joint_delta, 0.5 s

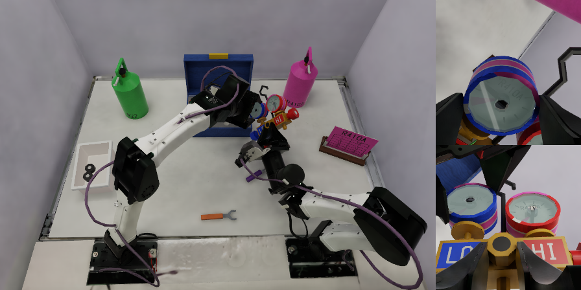R joints 44 72 18 70 29 -61, 314 -147 239, 94 25 23, -2 -63 78, 22. L joints -46 119 114 -40 -7 -101, 402 -112 222, 60 -42 -69, 61 -33 72, 58. Camera -173 20 939, 52 -1 -85, -2 -100 0

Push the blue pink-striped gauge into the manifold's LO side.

R500499500498500501478 L479473448524495489459
